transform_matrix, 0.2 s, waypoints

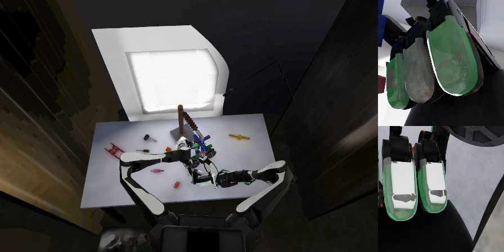R 351 27 106, 84 32 -43, 50 -76 41, 64, tips 42 120 77, 48 30 83, 24 79 11, 36 79 -5, 51 78 -21. L 454 17 136, 47 -77 -43, 56 64 -53, 20, tips 23 -97 66, 22 -49 70, 16 -78 7, 32 -76 -5, 50 -74 -17. Camera -192 45 1306, 56 2 -83, 3 -100 0
right matrix: 0.199 0.498 0.844 0.351 0.562 -0.763 0.318 0.027 0.803 0.411 -0.432 0.106; gripper: 0.064; thumb: 0.042 0.120 0.077; index: 0.048 0.030 0.083; middle: 0.024 0.079 0.011; ring: 0.036 0.079 -0.005; little: 0.051 0.078 -0.021
left matrix: -0.677 0.563 0.473 0.454 -0.010 0.636 -0.771 0.017 -0.736 -0.527 -0.425 0.136; gripper: 0.020; thumb: 0.023 -0.097 0.066; index: 0.022 -0.049 0.070; middle: 0.016 -0.078 0.007; ring: 0.032 -0.076 -0.005; little: 0.050 -0.074 -0.017

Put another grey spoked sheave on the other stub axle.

right matrix: 0.195 0.483 0.854 0.357 0.562 -0.768 0.306 0.032 0.804 0.420 -0.421 0.106; gripper: 0.051; thumb: 0.042 0.121 0.077
left matrix: -0.677 0.554 0.485 0.455 -0.022 0.643 -0.765 0.018 -0.736 -0.529 -0.424 0.136; gripper: 0.005; thumb: 0.022 -0.097 0.066
